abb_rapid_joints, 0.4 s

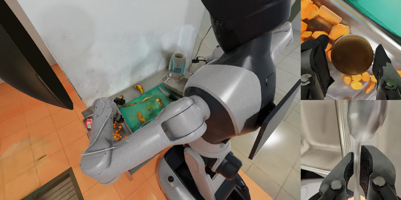R joints -93 14 65 -106 24 -10 37, 316 -380 93, 20 41 -89, 16 -91 -38, 7. L joints 49 -20 -37 -99 30 -32 -55, 378 341 65, 14 -23 -96, -85 -53 0, 45. Camera -110 461 859, 49 -39 -78, -62 -79 0
T_ROB_R: MoveAbsJ [-92.8,14.1,64.7,-106.5,24.0,-9.8,36.6], vmax, fine, tool0;
T_ROB_R: g_MoveTo 6.7;
T_ROB_L: MoveAbsJ [48.9,-20.2,-37.3,-98.8,29.5,-32.5,-55.2], vmax, fine, tool0;
T_ROB_L: g_MoveTo 44.9;

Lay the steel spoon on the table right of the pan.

T_ROB_R: MoveAbsJ [-93.9,13.6,58.8,-102.0,20.9,-15.3,32.2], vmax, fine, tool0;
T_ROB_R: g_MoveTo 0.0;
T_ROB_L: MoveAbsJ [49.8,-21.2,-39.6,-89.0,32.2,-39.3,-51.9], vmax, fine, tool0;
T_ROB_L: g_MoveTo 38.2;
